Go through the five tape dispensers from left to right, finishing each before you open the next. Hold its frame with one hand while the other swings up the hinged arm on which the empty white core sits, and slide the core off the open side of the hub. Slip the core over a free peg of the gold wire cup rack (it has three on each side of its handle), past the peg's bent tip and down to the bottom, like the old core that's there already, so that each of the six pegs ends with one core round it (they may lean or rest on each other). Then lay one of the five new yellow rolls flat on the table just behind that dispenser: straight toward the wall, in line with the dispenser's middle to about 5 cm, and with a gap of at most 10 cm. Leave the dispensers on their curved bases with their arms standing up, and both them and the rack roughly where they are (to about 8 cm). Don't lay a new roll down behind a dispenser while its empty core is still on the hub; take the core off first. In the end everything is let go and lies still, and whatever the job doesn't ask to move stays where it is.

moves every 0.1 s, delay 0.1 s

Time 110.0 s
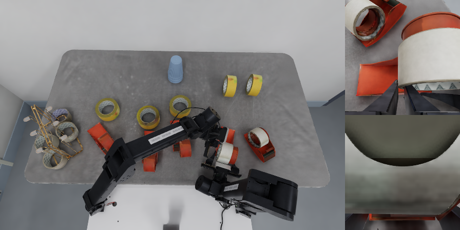C565 R560722303530528591595499469069 L553701310568572491467520408006

L470489517502499502495
L473478518502500503495
R496497508500502500490 L476470517502502504495
R492496516500504500490 L476471518501503506495
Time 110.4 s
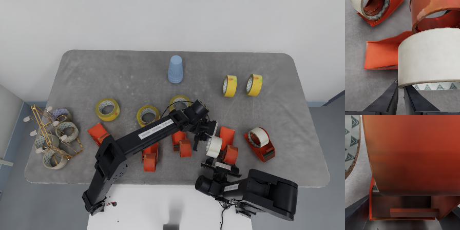C565 R560722304531528591595498468069 L542696318564576495468521408006

R488497521501504500490 L476476520500502507495
R487497523501504499490 L476481521499500507495
R488498522501503499490 L477481522500497506495
R490499520501503499490 L477480523501495506495
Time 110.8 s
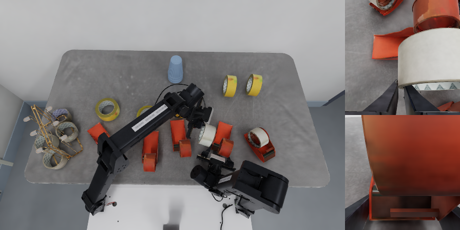C565 R556722313536529589593498463069 L534688328558581496466519408006

R495499511 L474482521502494506495
R498499504 L470485518502493507495
R500499500501500500519 L467486513502494508495
R500499500501500500519 L464489509502495509495
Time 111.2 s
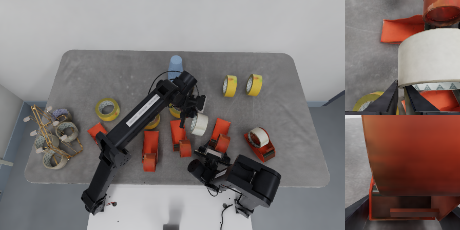C565 R554722315537528588592499461074 L524681336551586503473520406006

R501499500501500500513 L461492503502496509495
L460490500503497509495
R498488491 L461489498504498509495
R494476483 L461492496503499510495
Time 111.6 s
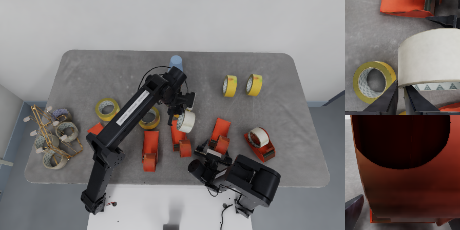C565 R553720315536528589593500462086 L510680337538592508474519405006

R500469484497501498500 L460493495503499510495
R508468488495501496500 L460492495503499510495
R511467496493500496500 L460491496504499509495
R511468500492499495500 L460492496504498510495
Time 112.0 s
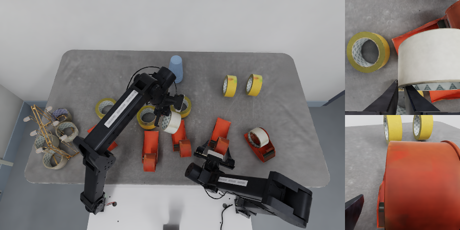C565 R554707311538530588592497461086 L494679336525596511473518405006

R508468504491497494494 L460492497504498510495
R506468506491496493494 L461492497504498510495
R502468510491496492493 L460491498505498511495
R499468513491495490500 L460491498505497511495
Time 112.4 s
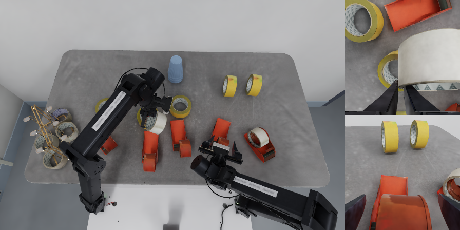C565 R556693314538536585593488464080 L480677336510598517473519406006

R493472518491494487493 L460490498505497511495
R489475522491493484494 L460490498505497511495
R486482527490493482491 L460491498505497512495
R485486530491494482493 L459491498505497512495
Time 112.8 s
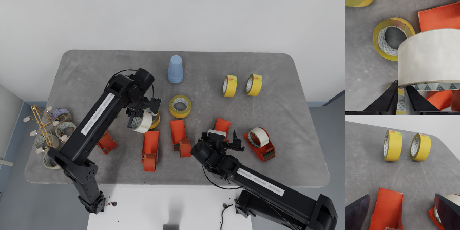C565 R553684322540538583590466472070 L465675336495597523474521406006

R487489533491495482490 L459492498504496512495
R490490534490495481493 L459491497504496512495
R493492535490496482491 L460492496503497512495
R496495536489496482493 L459493495503497512495
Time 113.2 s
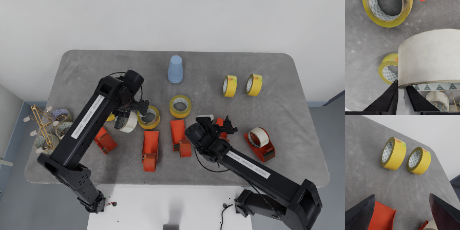C565 R550681335546539580579441483058 L450673336479594526475521405006

R499497537489497482490 L459494494502497513495
R500498537489497483493 L460494493501496513495
R501500537488496483493 L460494492500496513495
R501502537487496484495 L459494491500496513495
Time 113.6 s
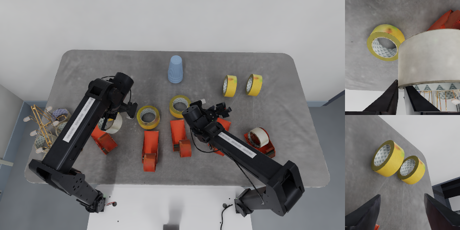C565 R552681348554539575562422496047 L435673334462589525476517404006

R502505537487496484500 L459494491499496513495
R503508536486496484500 L460494491499496513495
R503511536486496485500 L460495490498496513495
R502512535486496485500 L460494490497496513495
